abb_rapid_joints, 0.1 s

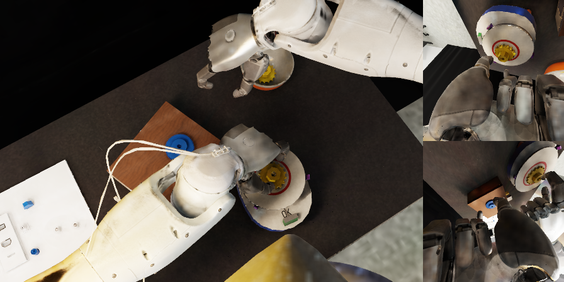R joints 106 -46 -25 77 -103 9 34, 510 -166 196, -11 13 -98, -77 -64 0, 43, tips -47 -67 197, -43 -120 200, -22 -78 99, -2 -81 93, 16 -87 81. L joints 81 -17 -5 94 -97 21 -5, 325 -164 158, -26 -22 -94, 65 -76 1, 44, tips -47 70 192, -46 128 199, -20 79 100, 0 81 94, 18 85 83. Camera 222 31 955, 26 -15 -95, -50 -86 0
T_ROB_R: MoveAbsJ [105.5,-45.8,-25.4,76.6,-103.1,9.1,34.4], vmax, fine, tool0;
T_ROB_R: g_MoveTo 42.6;
T_ROB_R: Set_thumb [-46.9,-67.5,197.0];
T_ROB_R: Set_index [-43.4,-120.4,200.2];
T_ROB_R: Set_middle [-21.8,-77.9,99.2];
T_ROB_R: Set_ring [-1.6,-80.8,93.0];
T_ROB_R: Set_little [16.4,-87.2,81.1];
T_ROB_L: MoveAbsJ [80.9,-16.8,-4.7,94.3,-97.5,20.8,-5.3], vmax, fine, tool0;
T_ROB_L: g_MoveTo 44.2;
T_ROB_L: Set_thumb [-47.3,69.7,192.4];
T_ROB_L: Set_index [-46.1,128.1,198.6];
T_ROB_L: Set_middle [-19.6,78.6,100.1];
T_ROB_L: Set_ring [-0.1,80.8,93.8];
T_ROB_L: Set_little [18.2,85.1,82.8];

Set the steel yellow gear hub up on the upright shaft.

T_ROB_R: g_MoveTo 45.1;
T_ROB_R: Set_thumb [-46.9,-67.6,196.9];
T_ROB_R: Set_index [-43.3,-120.1,200.1];
T_ROB_R: Set_middle [-21.7,-77.8,99.3];
T_ROB_R: Set_little [16.3,-87.3,81.0];
T_ROB_L: MoveAbsJ [79.7,-16.1,-5.7,92.8,-98.4,19.6,-4.5], vmax, fine, tool0;
T_ROB_L: g_MoveTo 45.3;
T_ROB_L: Set_thumb [-47.3,69.8,192.4];
